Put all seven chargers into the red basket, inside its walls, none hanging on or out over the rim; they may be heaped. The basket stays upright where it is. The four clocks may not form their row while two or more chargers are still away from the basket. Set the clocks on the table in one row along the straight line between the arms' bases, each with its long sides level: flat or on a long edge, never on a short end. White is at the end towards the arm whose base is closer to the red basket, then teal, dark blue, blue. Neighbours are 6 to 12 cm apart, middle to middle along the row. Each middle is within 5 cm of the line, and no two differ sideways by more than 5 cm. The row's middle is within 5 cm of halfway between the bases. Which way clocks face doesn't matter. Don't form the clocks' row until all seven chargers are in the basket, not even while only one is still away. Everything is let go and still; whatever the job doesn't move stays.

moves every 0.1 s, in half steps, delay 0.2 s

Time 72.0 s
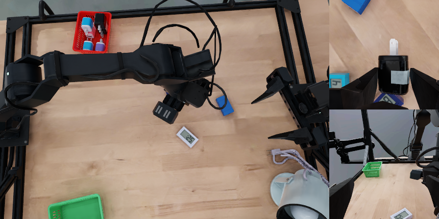C578 R554625272405498468468509594080 L516667296528596497452511413034

L432490575495430508490
L426492575497428508490
L420492572500428506490
L417490566500428504490
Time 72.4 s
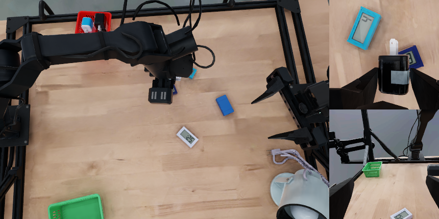C578 R554625272405498468468509594080 L504665312521598507497507400034

L413492562500428504490
L414490558502428502490
L414492554504430502490
L414492546504432500490
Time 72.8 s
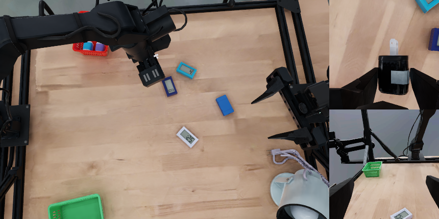C578 R554625272405498468468509594080 L487663325512598516545509411034

L415492538504434500490
L417494534506438500490
L422496528506444500490
L428496525506448498490
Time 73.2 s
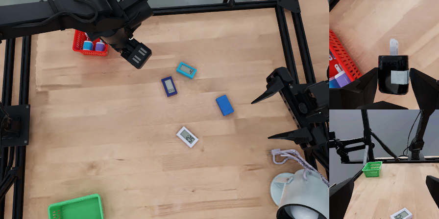C578 R554625272405498468468509594080 L470661335501598522580512442034

L434494521506452498490
L443496514506458498490
L453496511506466498490
L463498507506474500490
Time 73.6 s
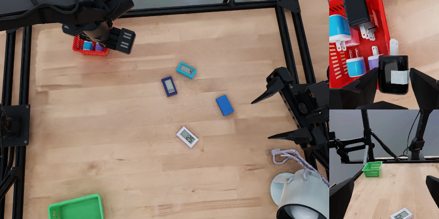C578 R554625272405498468468509594080 L456660340493596526595514474034

L471500506504480500490
L484500503502488500490
L494498502
hold
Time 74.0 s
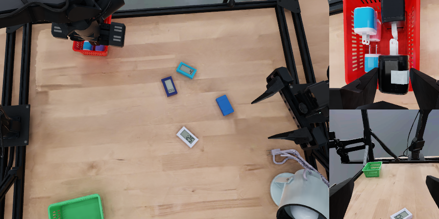C578 R554625272405498468468509594080 L449660342488595528598515491034

hold
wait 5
L498512500
L498524498
L498530500
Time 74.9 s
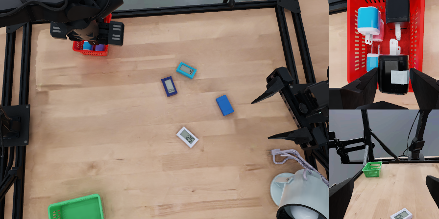C578 R554625272405498468468509594080 L448660342488595528599515492034

L498528502
L496524500
L498516498
L498514500
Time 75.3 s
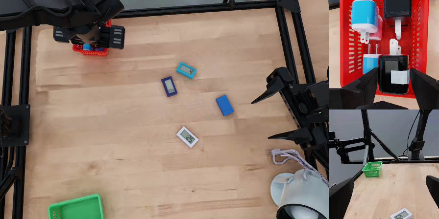C578 R554625272405498468468509594080 L448665342488595528599514492034

L500516500
L498514500
L500506500500502500514
L498502500500502500505
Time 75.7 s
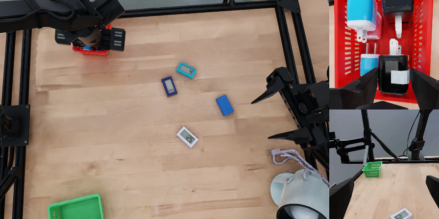C578 R554625272405498468468509594080 L448667342488595528599515492034

hold
hold
hold
hold
